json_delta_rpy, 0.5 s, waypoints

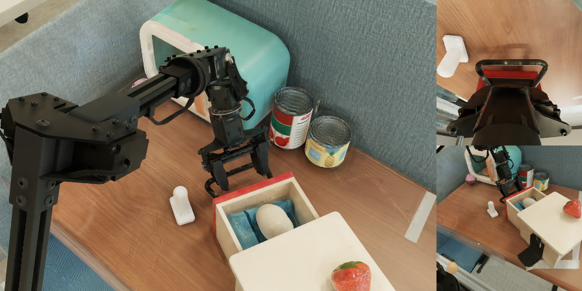R 360 33 70, -20 -45 -87, 92 -40 0, 47. Camera 60 -192 600, 47 41 -78, 66 -75 0

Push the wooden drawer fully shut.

{"arm": {"position": {"x": -8.9, "y": -19.9, "z": 1.2}, "rotation": {"roll": -0.1, "pitch": -0.3, "yaw": 0.2}, "grip": 1.00}}
